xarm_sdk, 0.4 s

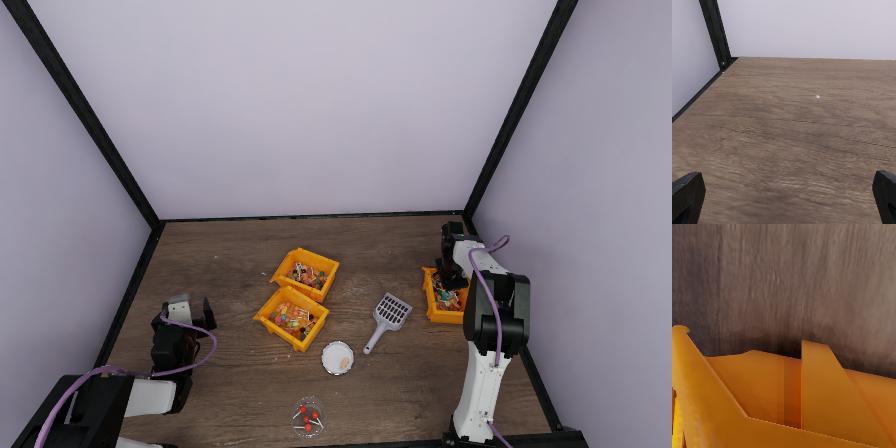R 438 -422 20, 11 -25 -96, -99 -8 -9, 19. L 361 331 97, 95 21 -23, 20 -98 -5, 87. Camera -55 -30 873, 66 -5 -75, -5 -100 1
right.set_servo_cartesian([437.8, -421.9, 20.4, -174.4, -14.7, -87.0])
right.set_gripper_position(180)
left.set_servo_cartesian([360.8, 330.8, 97.4, -167.9, -76.3, -0.1])
left.set_gripper_position(848)

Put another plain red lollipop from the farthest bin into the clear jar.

right.set_servo_cartesian([436.8, -420.1, 10.1, -175.6, -14.0, -86.7])
right.set_gripper_position(91)
left.set_servo_cartesian([360.8, 331.1, 97.5, -167.9, -76.3, -0.1])
left.set_gripper_position(850)
